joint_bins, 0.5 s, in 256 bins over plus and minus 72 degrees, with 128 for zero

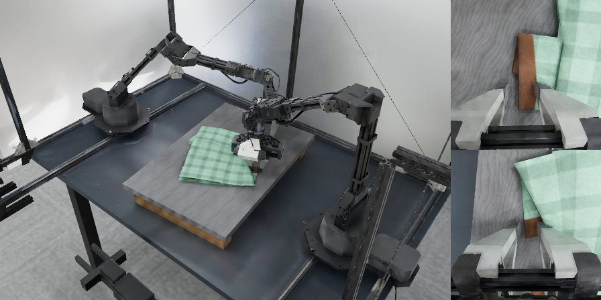R joints -7 2 28 -1 60 -117, 31 -141 101, 0 -2 -100, -39 92 -1, 20. L joints 24 43 -36 -22 80 85, 160 -77 105, -35 -22 -91, -54 84 1, 29. Camera -827 -729 989, 60 50 -62, 64 -77 0

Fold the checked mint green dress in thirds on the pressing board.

128 128 128 128 128 128 80 128 127 128 128 128 128 117
